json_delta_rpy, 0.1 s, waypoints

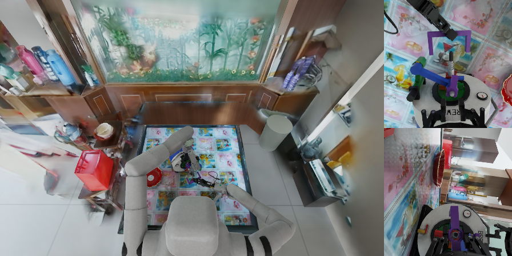R 401 -8 109, 32 94 -12, -9 15 98, 24. L 499 45 208, 1 -2 -100, -45 89 -2, 21. Camera -72 14 1237, 64 0 -77, 2 -100 1

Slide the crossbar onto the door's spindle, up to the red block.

{"right": {"position": {"x": -0.8, "y": -0.8, "z": 0.4}, "rotation": {"roll": 0.1, "pitch": 0.0, "yaw": 0.0}, "grip": 0.00}, "left": {"position": {"x": 1.4, "y": 0.8, "z": -16.2}, "rotation": {"roll": 0.1, "pitch": 0.0, "yaw": -0.2}, "grip": 0.30}}
